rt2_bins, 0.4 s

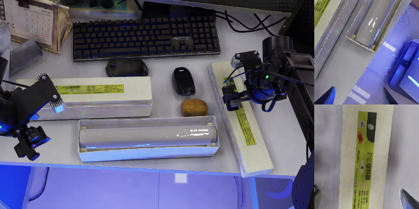R 452 -324 86, 29 8 -95, 23 -97 -1, 85. L 326 153 194, 23 -40 -89, -87 -50 0, 52. Camera 9 -11 848, 49 -10 -87, -5 -100 8

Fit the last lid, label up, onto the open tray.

0 131 127 124 125 129 114 0 128 128 128 128 128 128 100
